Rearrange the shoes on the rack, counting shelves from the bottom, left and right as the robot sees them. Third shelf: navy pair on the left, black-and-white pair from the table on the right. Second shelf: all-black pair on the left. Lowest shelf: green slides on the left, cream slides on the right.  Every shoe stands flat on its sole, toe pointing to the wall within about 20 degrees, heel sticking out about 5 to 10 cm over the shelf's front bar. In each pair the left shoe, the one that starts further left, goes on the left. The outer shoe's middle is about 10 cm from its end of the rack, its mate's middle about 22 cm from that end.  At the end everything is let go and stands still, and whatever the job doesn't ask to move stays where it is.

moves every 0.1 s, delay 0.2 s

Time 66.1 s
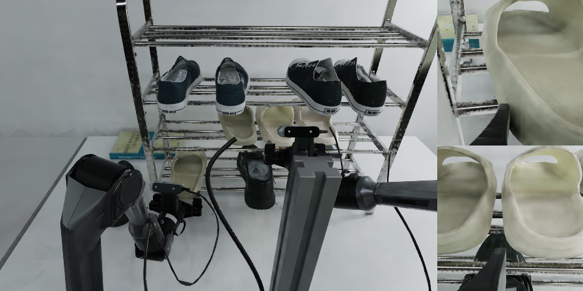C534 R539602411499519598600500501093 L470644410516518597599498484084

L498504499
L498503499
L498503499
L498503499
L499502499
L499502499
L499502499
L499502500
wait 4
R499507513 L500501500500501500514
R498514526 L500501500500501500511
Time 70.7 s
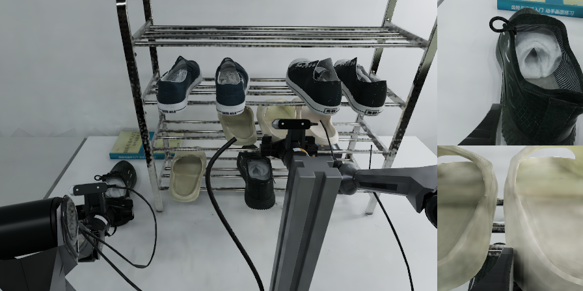C534 R538605424498520598600501502084 L421640395485538591599500516093

hold
R500495492502499500490 L498507510
R500491484503498500490 L496515519
R500488477504497501490 L495521528501501501500
R500486475505496501490 L494523532
R501487472506495502490 L494521533
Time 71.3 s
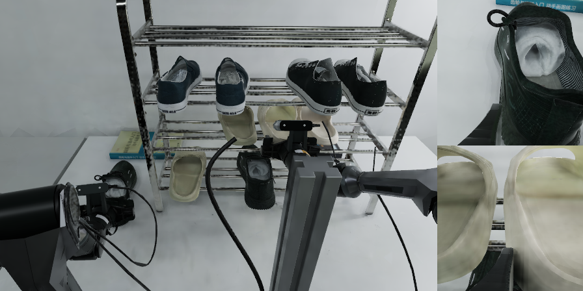C534 R539604420497519598600500503084 L421644399486539591599500516093

R502489469506495502490 L495519532
R504493464505494502490 L496514526
R506496460505493502490 L497510520
R510502457504492502490 L498504511
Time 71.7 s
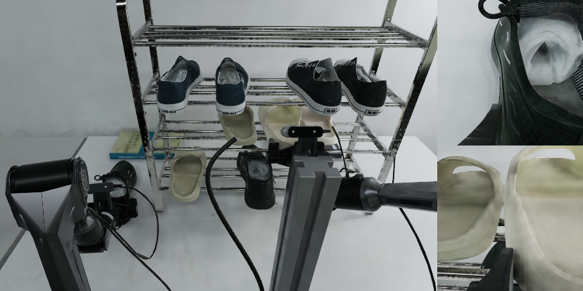C534 R539601410492514599600502508084 L419652409486539591599500515093

R513506455504491501490 L499501506
R517508452503489501490 L500499502
R520508450503487501490 L500498501
R524507449503484500490 L500498501
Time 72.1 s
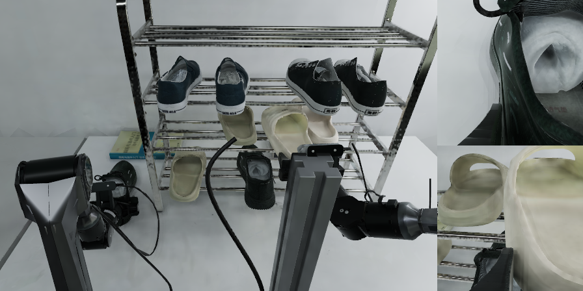C534 R544602395483510598599503516084 L419655413486539591599500515093

R526507450503482499490 L500498501
R524510451502481498490 L500498500501500500460
R524513452502483496490 L500499500501500500460
R519519455501487495490 L500499500500500500460
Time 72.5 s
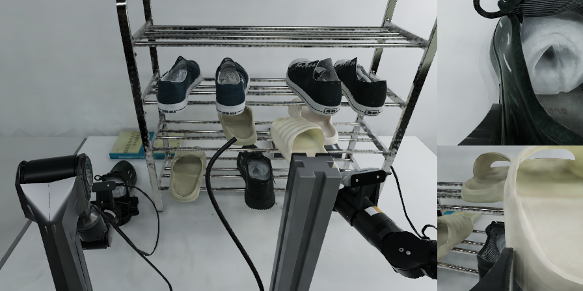C534 R553603378468505594595506532084 L418654413486538591599500515086

R515523458499490495490 L500500500500500500460
R510529466496494496490 L500500500500500500460
R506533471493497497490 L500500500500500500460
R502536482491499496490 L501490499503500501490
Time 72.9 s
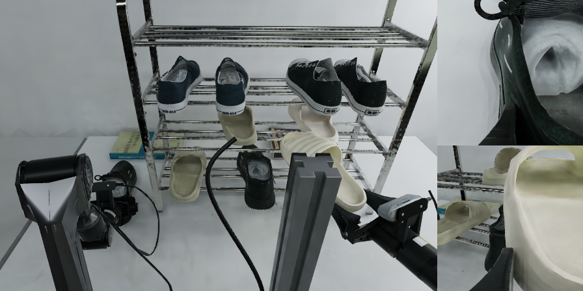C534 R562607363456503590590502544084 L418654413486538591599500515077

R501537492489501496490 L501481499507500501490
R501533505489503496490 L501474498509500502490
R503528514489505497490 L501467497512500502490
R502523524490507497490 L500468500511500502490
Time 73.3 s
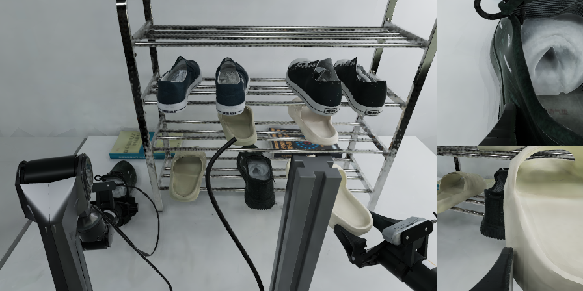C534 R565618359459512590591501541084 L419654413486538591599500515077

R502519531492509498490 L499473502510500502490
R500517536495512499490 L499480503508500502490
R499514539498512500490 L499483502507500501490
R493510537501509501490 L498484502506500501490
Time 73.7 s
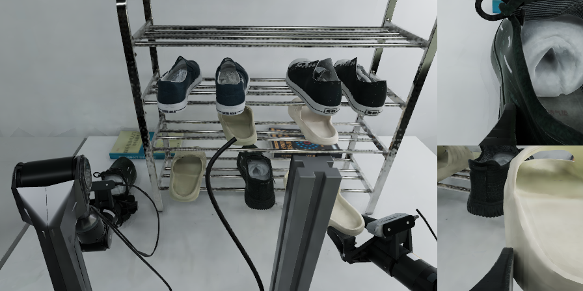C534 R566626366465524590593502536084 L419650412486533593599500515077

R488510535503507501490 L498485502506500501490
R486507538505508501490 L499486502505500501490
R486502542506510502490 L500490502504500501490
R482498548507510502490 L500495501
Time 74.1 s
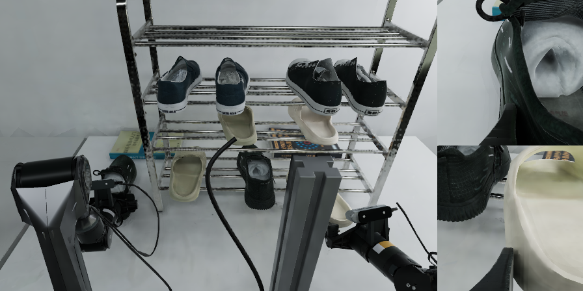C534 R565632377477527593597501524084 L419648412486530594599500515076

R479498551507511501490
R478500552505510501490
R479503551503510501490
R482507542501508501490
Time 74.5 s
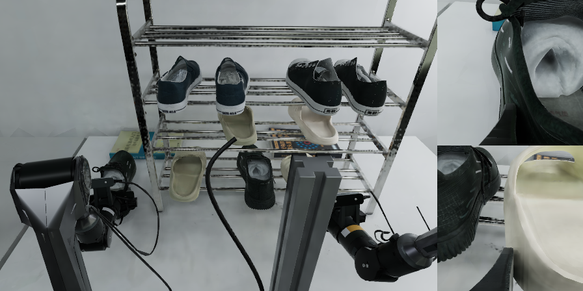C534 R559634392487523597599499514084 L419646413486527595599500515076

R484510535500506500490
R492516523499505499490
R498522514500503499490
R502524508
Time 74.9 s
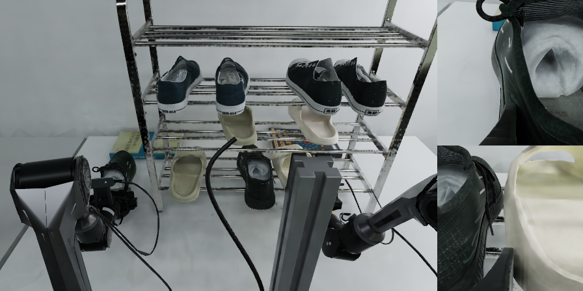C534 R552636405493522597600499507084 L419646413486527595599500515076

R502524506
R500516505
R500512503
R501509502
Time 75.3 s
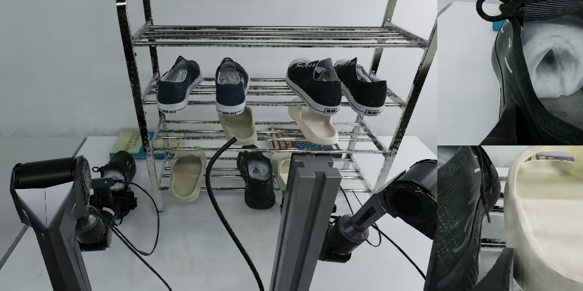C534 R552642408496520598600498505084 L419646413486527595599500515076

R501508501
R501508501
R501508501
R501508501
R501507500
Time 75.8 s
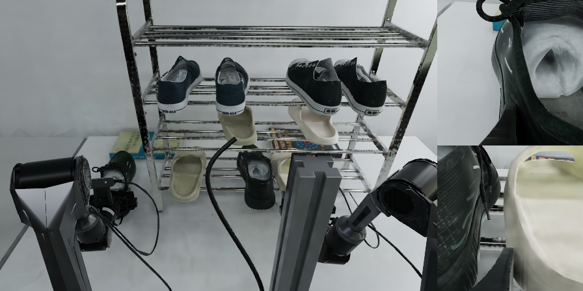C534 R552643408496520598600498505084 L419646413486527595599500515076

R500506500
R500505499
R500504499
R500503499
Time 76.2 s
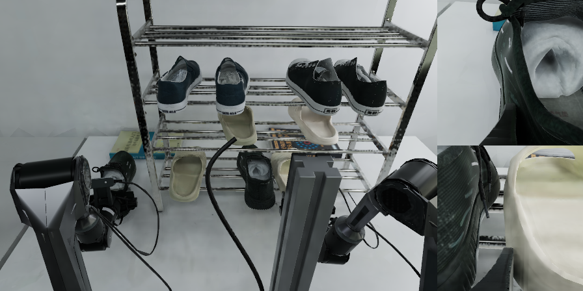C534 R552644409496520598600499505084 L419646413486527595599500515076

R500502499
R500502500
R500502500
hold
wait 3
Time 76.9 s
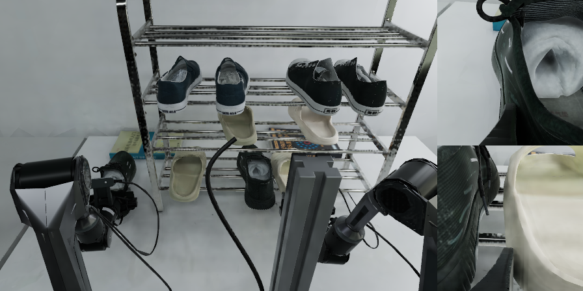C534 R552644409496521598600499505084 L419646413486527595599500515076

R500500500499500500514 L504492489498500500490
R500500500499500500511 L507485479497500500490
R500500499500500500509 L512476465496500499490
R501496500 L516471458495500499490
R502491490503501501500 L519471452495500499490
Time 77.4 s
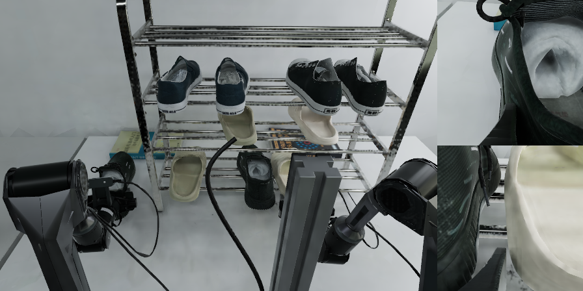C534 R552646408495524597600499505093 L420643408485529595599501515076

R502489479502501501500 L520473450495500499490
R503488471501500500500 L518476450495501498490
R504487468500500500500 L517478451495501498490
R504485474 L517480451496501499490
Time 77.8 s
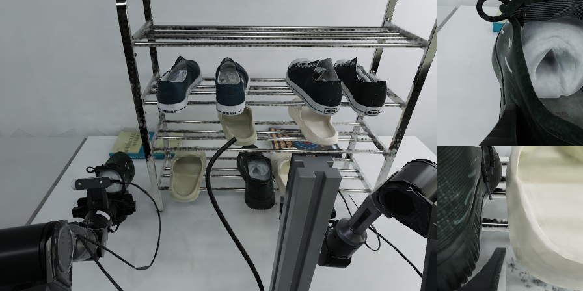C534 R552646404495524597600499505093 L425631393485531594599502515076

R504486480499500500500 L517482450496502500490
R507478494498499500500 L517483448496503500490
R510470505497498501500 L517483447497504499490
R520456516500497500500 L519480447498506498490
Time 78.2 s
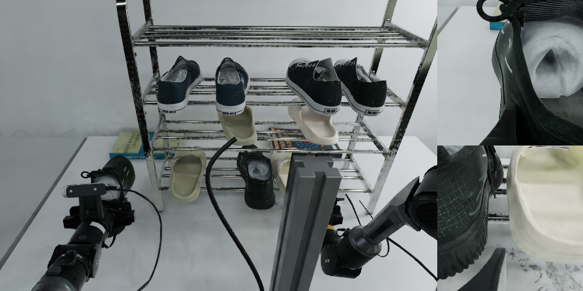C534 R552641397495525597600500506093 L430623376486533593599503514076

R524444523503495500500 L521475449499508498490
R526437525505494499500 L527475455500512499490
R526435523506494499500 L533476461500516499490
R523442521505495498500 L536476476502518498490
